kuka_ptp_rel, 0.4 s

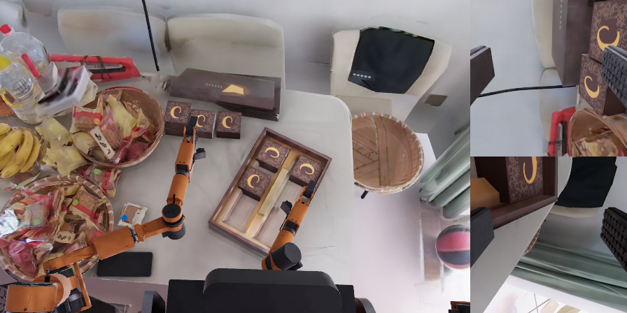R joints 102 -101 -124 -84 -61 70 -21, 474 -189 124, 81 -41 -42, 37 -21 91, 71. L joints -103 -77 157 -92 57 59 5, 643 169 204, 96 -10 -27, -27 3 -96, 72. Camera -38 48 1364, 45 0 -89, 2 -100 2

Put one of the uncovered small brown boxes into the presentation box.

R: GRIP(72.5)
L: PTP_REL {A1 -0.28, A2 -1.06, A3 -0.88, A4 3.91, A5 2.42, A6 -1.39, A7 -2.94}
L: GRIP(72.5)
